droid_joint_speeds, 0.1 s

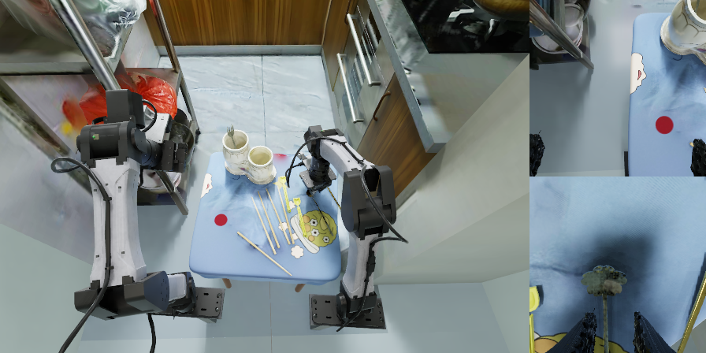R joints 13 120 92 -68 3 -12, 365 -148 38, -8 -6 -99, 42 -91 2, 26. L joints 12 77 99 -83 6 11, 280 273 304, 48 0 -87, -2 -100 -1, 94. Camera -102 19 869, 52 1 -85, 5 -100 2

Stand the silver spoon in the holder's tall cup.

[0.02, -0.03, -0.05, 0.05, 0.03, 0.02, 0.73, 0.00, 0.00, 0.00, 0.00, 0.00, 0.00, 0.00]
